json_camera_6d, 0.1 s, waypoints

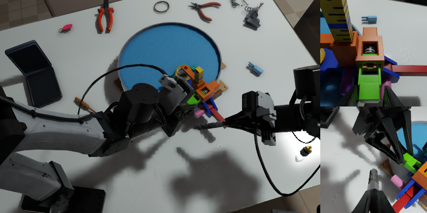R 161 36 653, -86 10 49, 8 -94 33, 9. L 68 -7 720, 75 -27 60, 59 69 -42, 27. Camera 737, -7 -47 -88
{"right": {"position": [0.161, 0.036, 0.653], "rotation": [-0.496, -0.322, -0.806, 0.076, -0.941, 0.329], "gripper": 0.009}, "left": {"position": [0.068, -0.007, 0.720], "rotation": [0.305, -0.668, -0.679, 0.587, 0.693, -0.418], "gripper": 0.027}}

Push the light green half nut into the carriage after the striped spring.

{"right": {"position": [0.161, 0.037, 0.653], "rotation": [-0.495, -0.325, -0.806, 0.077, -0.940, 0.332], "gripper": 0.000}, "left": {"position": [0.066, -0.006, 0.722], "rotation": [0.312, -0.672, -0.671, 0.594, 0.689, -0.414], "gripper": 0.026}}
